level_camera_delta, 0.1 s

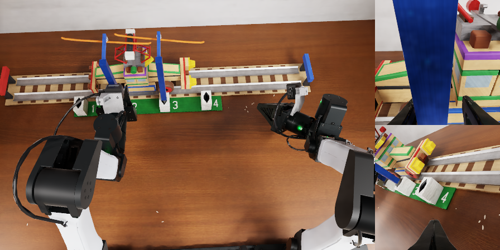R 206 794 373, -76 32 57, 62 62 47, 0. L -199 796 430, -3 14 99, 100 -2 3, 39. Camera 899, 0 93 37, 100 0 0

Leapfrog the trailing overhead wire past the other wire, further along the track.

R500500500500500500500 L492517495495498503461
